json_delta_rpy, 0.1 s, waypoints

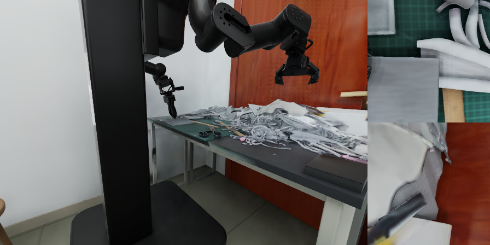R 492 -329 233, 79 23 -57, 27 -96 -1, 95. L 194 305 30, 25 -2 -97, -7 -100 0, 11. Camera -368 -639 213, 56 81 -20, 82 -57 0

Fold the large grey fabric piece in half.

{"left": {"position": {"x": -1.2, "y": -5.4, "z": 39.6}, "rotation": {"roll": -0.1, "pitch": -0.1, "yaw": 0.0}, "grip": 0.84}}
